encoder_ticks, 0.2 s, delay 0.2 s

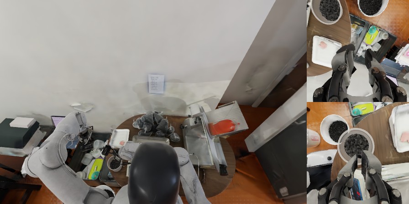R joints 1 -104 -5 -73 -5 8 53, 327 288 191, 10 55 -83, 98 -18 0, 7. L joints -70 -51 96 -82 115 -13 78, 349 460 297, -24 -12 -96, -46 89 0, 18. Camera -42 -8 1214, 69 4 -72, 8 -100 2
2065,866,1990,1218,1990,2144,2656,7,1255,1471,3138,1116,3355,1901,2934,18

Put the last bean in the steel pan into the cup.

2008,805,1943,1312,1965,2120,2610,0,1255,1471,3138,1116,3355,1901,2934,19
